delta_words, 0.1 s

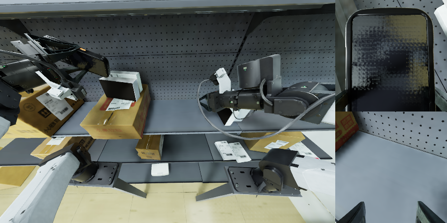R 152 251 324, -47 53 71, 86 9 50, 48. L -264 80 306, 57 -4 82, -39 87 31, 71. Camera 417, -1 70 71, 100 2 0

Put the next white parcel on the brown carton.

R right 49 down 16 near 13 tipnear 4 cw 9 tipright 4 open 1 L close 21
